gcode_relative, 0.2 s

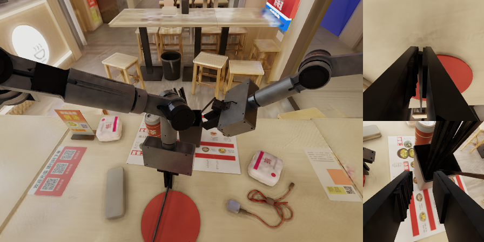R 724 -65 175, 30 59 -75, 95 -28 15, 26. L 580 58 38, -21 5 -98, -20 -98 -1, 5. Base. Camera 337 -1 579, 69 4 -72, 3 -100 -2

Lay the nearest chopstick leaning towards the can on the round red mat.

T1 G91 G1 X5.7 Y-14.1 Z-2.3 A6.8 B-1.4 C-4.3 S25.9
T2 G91 G1 X0.2 Y-0.4 Z-4.9 A-0.1 B0.1 C0.2 S0.1
